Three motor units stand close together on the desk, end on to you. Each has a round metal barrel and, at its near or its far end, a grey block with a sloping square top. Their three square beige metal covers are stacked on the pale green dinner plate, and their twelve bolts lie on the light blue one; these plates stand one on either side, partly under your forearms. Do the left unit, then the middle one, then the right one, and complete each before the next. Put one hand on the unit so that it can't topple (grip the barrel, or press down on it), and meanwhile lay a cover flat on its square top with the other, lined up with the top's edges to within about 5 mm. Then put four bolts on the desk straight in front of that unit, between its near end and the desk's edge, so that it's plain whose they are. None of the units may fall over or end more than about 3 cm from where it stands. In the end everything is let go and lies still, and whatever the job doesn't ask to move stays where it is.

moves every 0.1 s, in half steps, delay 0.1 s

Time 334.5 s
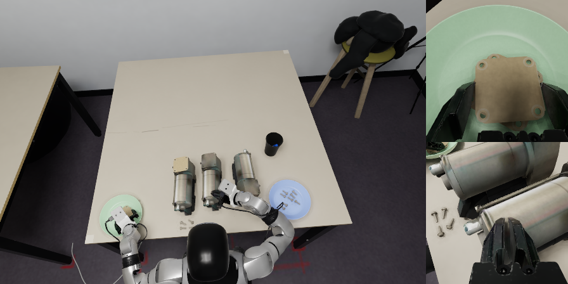C560 R499763339423551538543499590004e567751298 L399795324452563561578499562071e433765253

R501514492 L500492500
R501514492 L500484500
R501512492 L500476500
R501514492 L498470502
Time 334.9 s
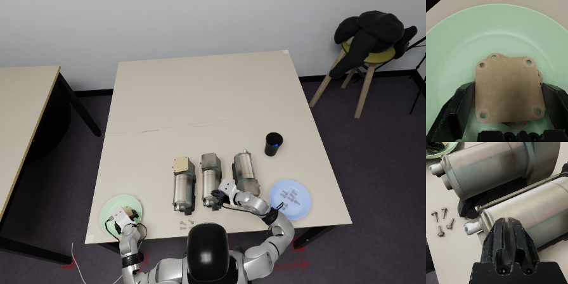C560 R499763339423551538543499590004e567751298 L399794324453565560579500562071e433765254

R501514492 L498470504
R500512494 L500472504
R500512494 L500472504
R500512494 L500472504
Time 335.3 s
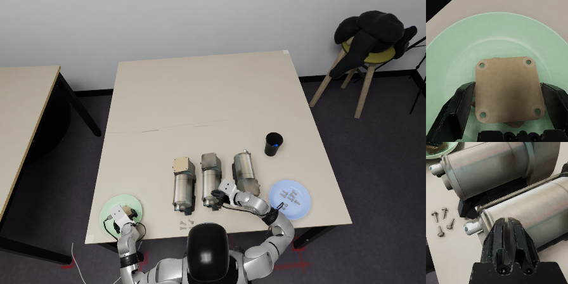C560 R499763339423551537543500590004e567751298 L399790324453565560579500562071e432764254

R500512494 L498474504
R500512494 L498482504
R502512494 L498486502
R501512492 L498490502
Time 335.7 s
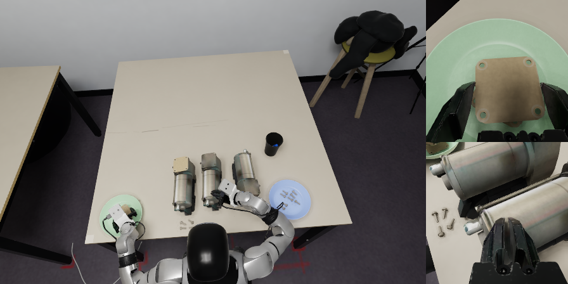C560 R499763339422551537543500590004e567751298 L399789324453565560579500562071e431763254

R501512492 L500490502
R500512494 L498492502
R500512494 L498492502
R501512492 L498494502
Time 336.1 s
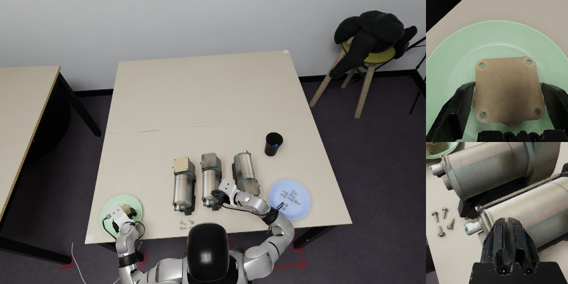C560 R499763339422551537543500590004e567751298 L399788324453564560579500562071e431763254

R501512492 L500496502
R500512494
R500512494
R500512494 L517480511506504500490
R500512494 L534462521510508503490
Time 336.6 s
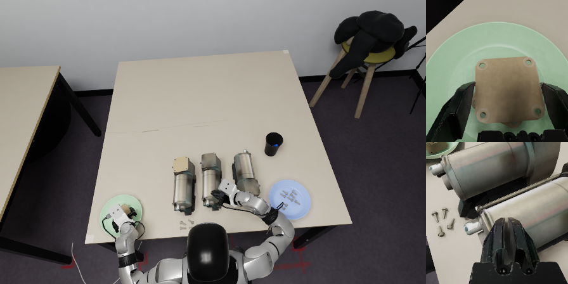C560 R499763339422551537543500590004e567751298 L400787325453563561579500562071e431763255

R500512494 L550452530514512503490
R500512494 L558454531516512503490
R500512494 L562458531516512503490
R501512492 L566460533516514503490
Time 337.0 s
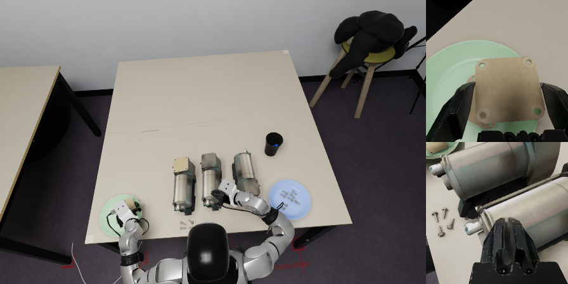C560 R499763339422551537543500590004e567751298 L408777330455555570583496556071e432764257

R500512494 L568464533514514503490
R500512494 L570466534514514503490
R500512494 L572468532514514503490
R500512494 L572470532514514501490
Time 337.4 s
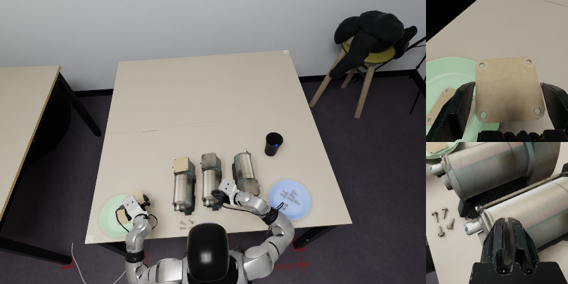C560 R499763339422551537543500590004e567751298 L419769337459546579587494549071e433766262

R500512494 L572470532514514501490
R500512494 L572472534514514499490
R500512494 L574474532512514499490
R500512494 L576476532510514499490
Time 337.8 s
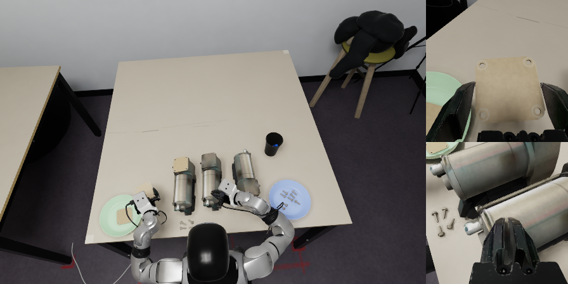C560 R499763339422551537543500590004e567751298 L431762342465538586590490541071e435768268

R500512494 L576476532508514499490
R500512494 L578480530506514496490
R500512494 L580482530504516496490
R500512494 L582484531504518496490
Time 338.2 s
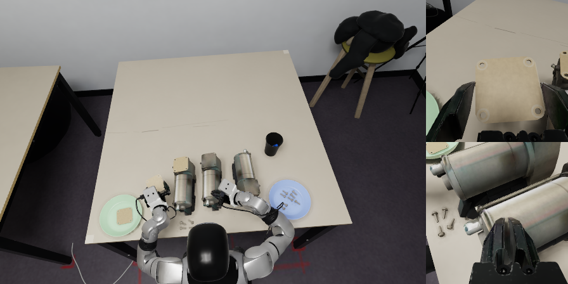C560 R499763339422551537543500590004e567751298 L441757347470533590593487535071e438768276

R500512494 L582484529502518496490
R500512494 L582488529498516496490
R501512492 L584490529496518496490
R501512492 L586492529492520495490
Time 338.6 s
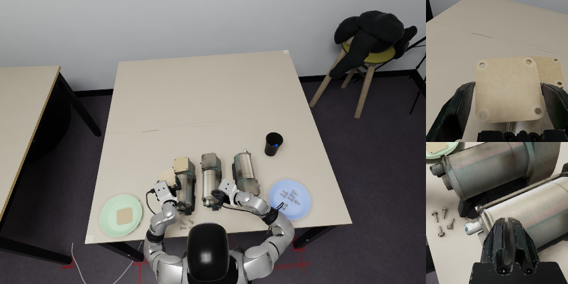C560 R499763339422551537543500590004e567751298 L456752353481530593595483525071e444767286

R500512494 L586494527490520495490
R500512494 L588496525489522493490
R500512494 L588500525487522493490
R501512492 L590500523484524495490
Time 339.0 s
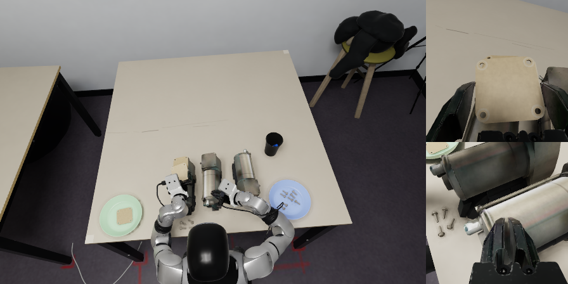C560 R499763339422551537543500590004e567751298 L467750357490534594596480517071e450765293

R500512494 L590502523480526494490
R500512494 L591506521478526494490
R500512494 L565508513484518497490
R500512494 L559510511486518499490
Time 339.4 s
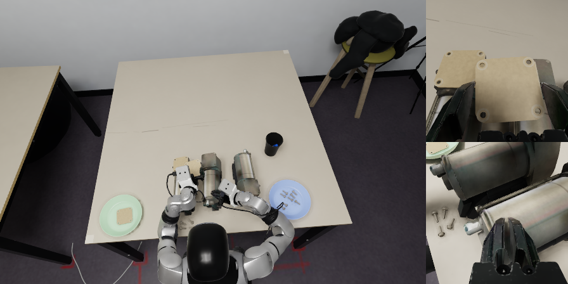C560 R499763339422551537543500590004e567751298 L481749361504543590597476508071e456760300

R501512492 L557508511486520499490
R500512494 L565506509484522499490
R500512494 L550506504488518499490
R500512494 L542510505490514501490
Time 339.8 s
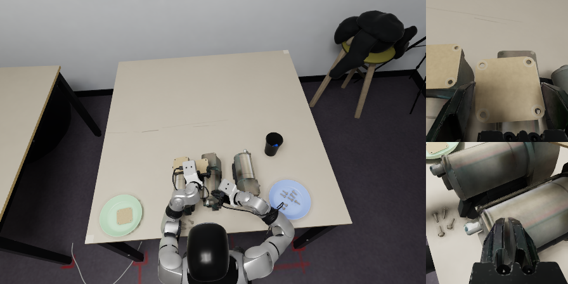C560 R499763339422551537543500590004e567751298 L488751363512551585597474502071e459757303

R501512492 L538510507492512501490
R500512494 L538508507494512502490
R500512494 L532506506496510502490
R500512494 L530504506496510502490
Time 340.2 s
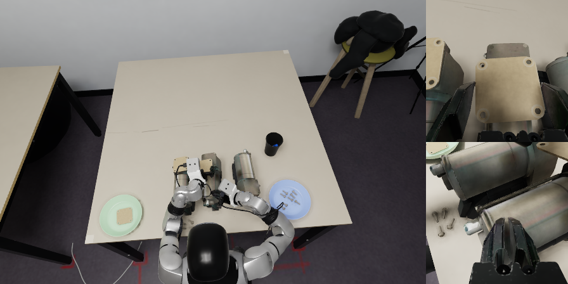C560 R499763339422551537543500590004e567751298 L492753365516556581596473499071e461755304

R500512494 L530502506496510502490
R501512492 L532504505496510502490
R501512492 L530502502498508504490e524494506
R500512494 L524498500500506504490e522496504
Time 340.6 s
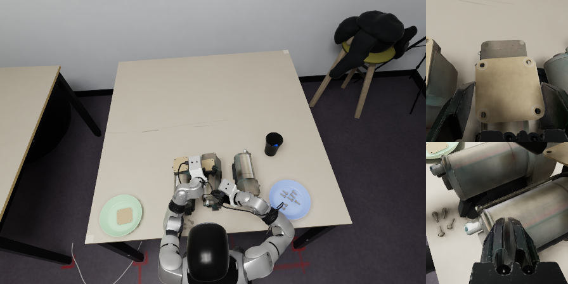C560 R499763339422551537543500590004e567751298 L494755366518559578596473498071e462754305

R500512494 L516492501
R500512494 L510490501
R500512494 L514490499504504502490
R501512492 L516490499504506502490
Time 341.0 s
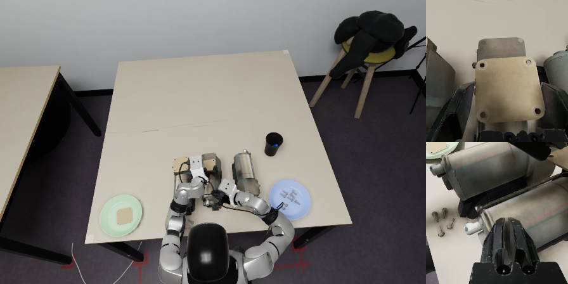C560 R499763339422551537543500590004e567751298 L495755366519560578596473497071e463754305

R501512492 L514494499
R500512494 L510498499
R500512494 L504500498
R500512494
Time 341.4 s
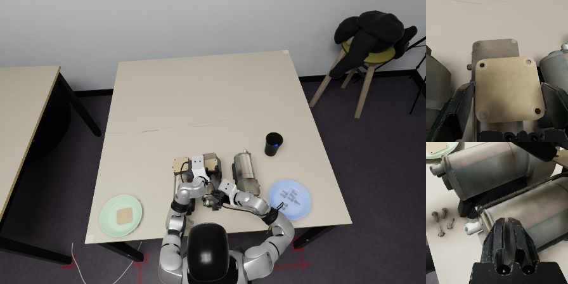C560 R499763339422551537543500590004e567751298 L496755366520559578596474495071e464753306

R500512494
R500512494
R501512492 L496502522500498498490
R500512494 L493504540500496498490
R500512494 L488508547500494500490
R500512494 L487516539498494500490
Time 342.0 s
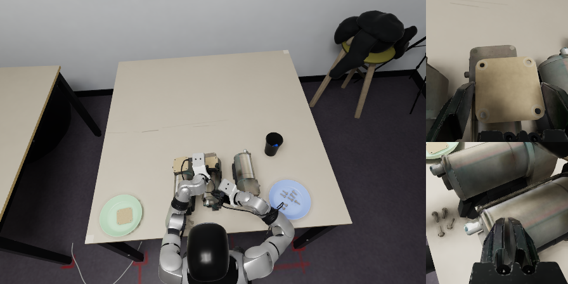C560 R499763339422551537543500590004e567751298 L497755370520558579596474495071e464752307

R500512494 L488518531
R500512494 L490514525
R500512494 L490510521
R500512494 L492506519
